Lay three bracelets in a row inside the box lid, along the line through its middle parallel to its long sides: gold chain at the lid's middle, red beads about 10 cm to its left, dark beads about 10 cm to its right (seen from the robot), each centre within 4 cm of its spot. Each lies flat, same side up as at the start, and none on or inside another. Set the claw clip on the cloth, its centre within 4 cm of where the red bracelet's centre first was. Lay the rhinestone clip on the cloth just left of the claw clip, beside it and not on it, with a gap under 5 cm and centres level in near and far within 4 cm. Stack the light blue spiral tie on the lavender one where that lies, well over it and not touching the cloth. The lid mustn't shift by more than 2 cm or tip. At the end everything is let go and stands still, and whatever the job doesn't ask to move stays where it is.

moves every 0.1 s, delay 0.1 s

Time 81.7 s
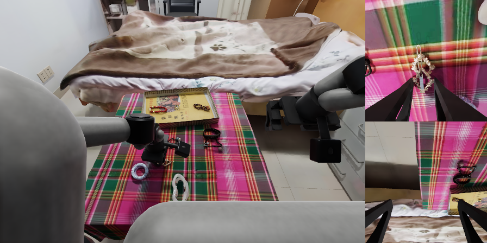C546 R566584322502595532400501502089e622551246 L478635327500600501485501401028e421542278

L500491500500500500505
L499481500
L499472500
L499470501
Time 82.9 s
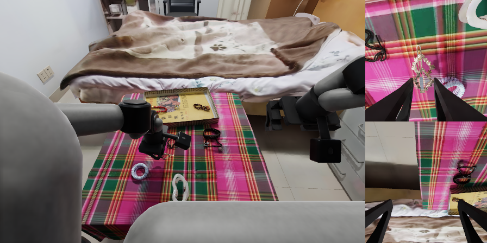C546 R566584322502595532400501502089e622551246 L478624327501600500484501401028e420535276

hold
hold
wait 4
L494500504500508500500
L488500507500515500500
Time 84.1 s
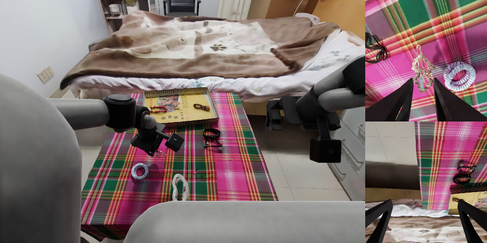C546 R566584322502595532400501502089e622551246 L473623330502600499457500410028e418531272

L480502511500519501500
L481501511500519501500
L480502511500519501500
L481502510500519501500
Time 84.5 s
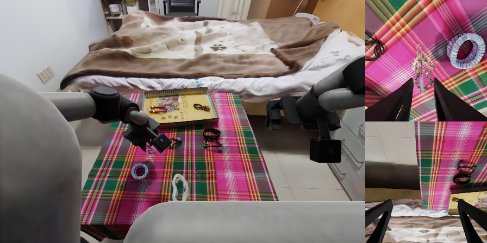C546 R566584322502595532400501502089e622551246 L467623335502600500434501425028e417529271

L481503510500518501500
L483503510500519500500
L485504510500519500500
L487504510500520500500
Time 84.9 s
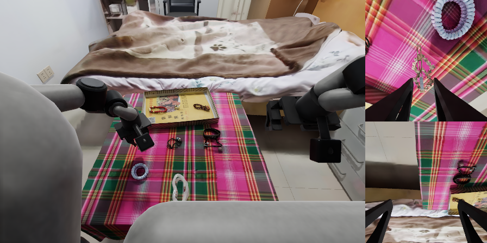C546 R566584322502595532400501502089e622551246 L459622339500600500416500445028e417529272

L489507509499520499500
L488509509499519499500
L491513507499520499500
L493517505499520499500
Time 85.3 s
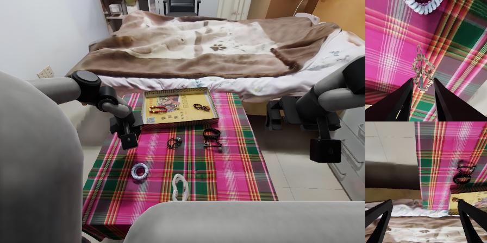C546 R566584322502595532400501502089e622551246 L453623343500600501404500470028e419533276

L498519502499517499500
L500519499499513499500
L502516498499510499500
L501510498498505500500
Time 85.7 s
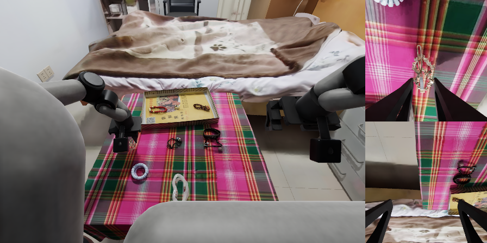C546 R566584322502595532400501502089e622551246 L451629345500600501400501492028e420538280

L502508498
L502508499
L501509499
L500510498
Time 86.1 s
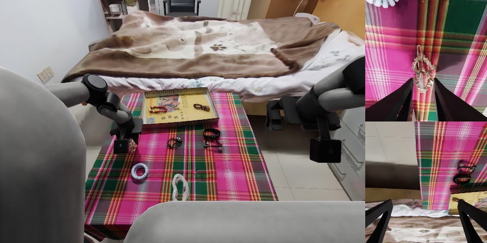C546 R566584322502595532400501502089e622551246 L452631345500600501400500494028e421540281

L500509498
L501508499
L501507500
L501506500500500499514
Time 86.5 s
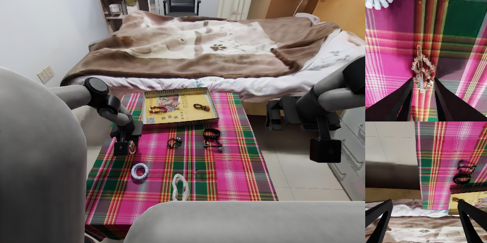C546 R566584322502595532400501502089e622551246 L451634344500600500400500495028e421541281

L502504499500500499514
L501503499500500499510
L500503499
L500503499
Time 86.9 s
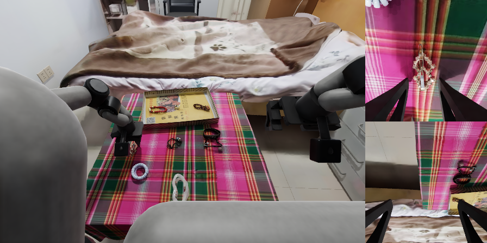C546 R566584322502595532400501502089e622551246 L452634345501600500400501495041e421541281

L500502499
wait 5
L500493500
L500485500
L501468498500500501534
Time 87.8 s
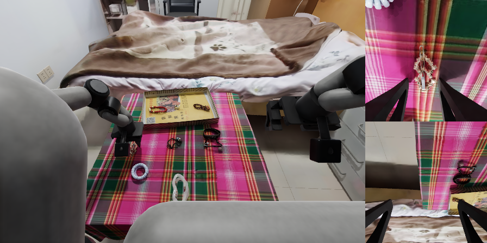C546 R566584322502595532400501502089e622551246 L452634345502600500400502494041e421540281

L503454495500501501534
L511460487500501501521
L516473481
L520484476
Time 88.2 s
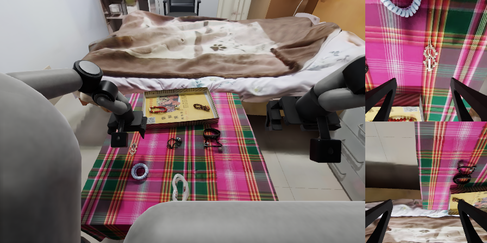C546 R566584322502595532400501502089e622551246 L456619342501600501400501495074e420532277

L521490475
L521494476500500501500
L524498473
L514499483
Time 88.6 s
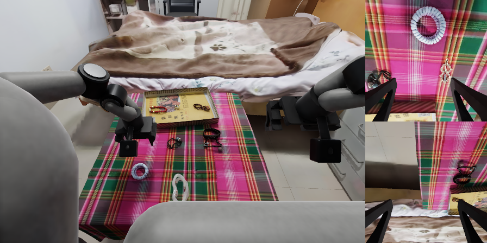C546 R566584322502595532400501502089e622551246 L467617330501600499400501496074e418527273

L514498484
L518499480
L527499470500501500500
L516499482
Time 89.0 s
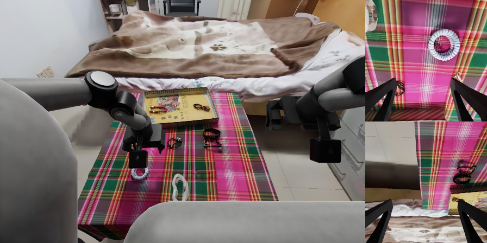C546 R566584322502595532400501502089e622551246 L473616323501600500400501495074e418526271

L513498484
L516500480
L526499471
L515499483
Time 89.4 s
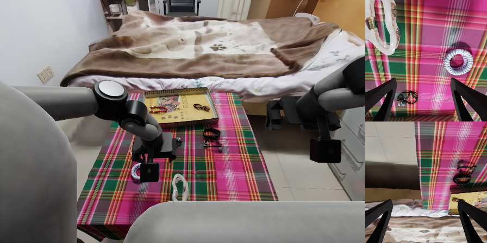C546 R566584322502595532400501502089e622551246 L482616315502600500400502495074e418525269

L513499486
L516499482500501501500
L521499477
L516499485
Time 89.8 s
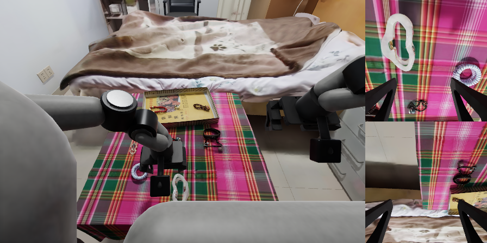C546 R566584322502595532400501502089e622551246 L488616307501600499400501496074e418525269

L511500489e506494504
L510500490e506491504
L509498495
L507498497
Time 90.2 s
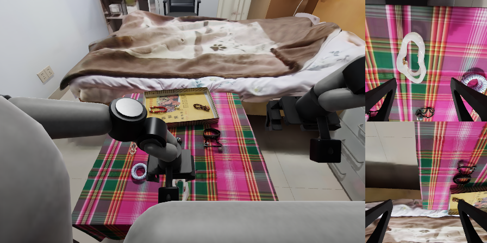C546 R566584322502595532400501502089e622551246 L492616302501600499400501497074e419524270

L506500493
L507499492
L506499494e506492504
L505500494e507490504
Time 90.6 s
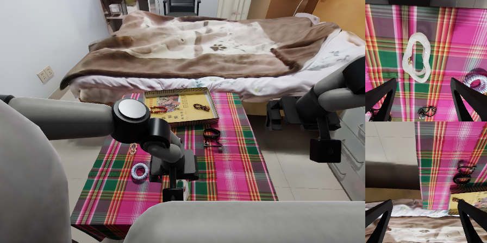C546 R566584322502595532400501502089e622551246 L495616300501600499400501496074e420524271

L505499498
L502499501
L502500499
L501500498
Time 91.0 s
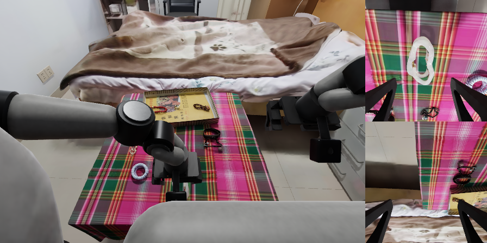C546 R566584322502595532400501502089e622551246 L496616300501600500400501497074e421522272

L500500498
L500501498
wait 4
L502508500500499500500
L504516501500497500500
L503522501500496500500
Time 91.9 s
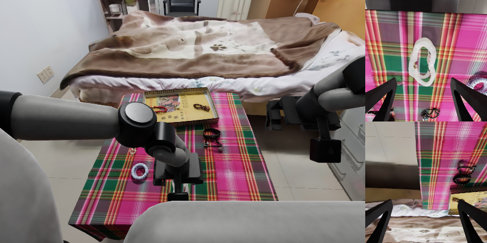C546 R566584322502595532400501502089e622551246 L497617299501600500400501495074e422523273

L501524500500496500500
L501515500e505503508
L500513500e506501508
L501512504
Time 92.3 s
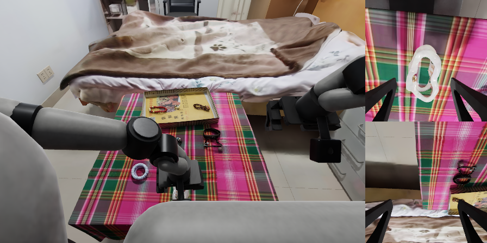C546 R566584322502595532400501502089e622551246 L498625298501600499400501491074e423527277

L500514504
L500511500
L500509500
L499508501
